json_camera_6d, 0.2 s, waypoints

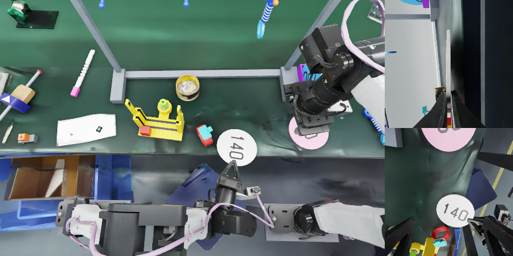R 259 -29 556, 1 30 95, 16 94 -30, 75. L 126 114 680, 30 -82 48, -5 49 87, 4. Camera 715, -2 -30 -95
{"right": {"position": [0.259, -0.029, 0.556], "rotation": [0.987, -0.154, 0.041, 0.159, 0.941, -0.299], "gripper": 0.075}, "left": {"position": [0.126, 0.114, 0.680], "rotation": [0.954, 0.282, -0.101, -0.053, 0.490, 0.870], "gripper": 0.004}}

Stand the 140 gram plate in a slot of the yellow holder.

{"right": {"position": [0.259, -0.029, 0.556], "rotation": [0.987, -0.154, 0.041, 0.159, 0.941, -0.298], "gripper": 0.076}, "left": {"position": [0.125, 0.111, 0.675], "rotation": [0.955, 0.280, -0.102, -0.051, 0.491, 0.870], "gripper": 0.000}}
